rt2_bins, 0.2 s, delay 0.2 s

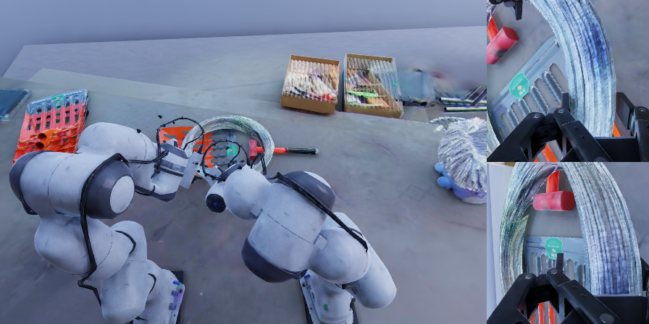R 434 3 95, 73 -19 -65, -67 -2 -74, 69. L 437 150 113, 27 -49 -83, -72 47 -51, 51. Camera -188 -17 1093, 56 -1 -83, -4 -100 -2

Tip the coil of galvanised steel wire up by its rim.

0 128 128 128 129 128 128 228 128 128 128 128 128 128 225
